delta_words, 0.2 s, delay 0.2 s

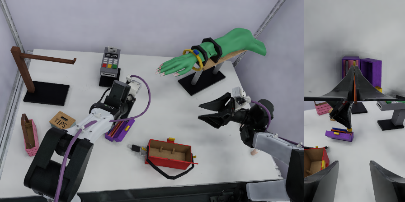R 318 653 456, -98 -3 20, 20 1 98, 50. L 31 770 493, 32 68 66, 90 0 -44, 3. Camera 859, 15 80 58, 98 -18 0

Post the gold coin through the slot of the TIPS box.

R right 0 tipaway 0 close 1 L left 2 up 2 tipaway 0 close 3
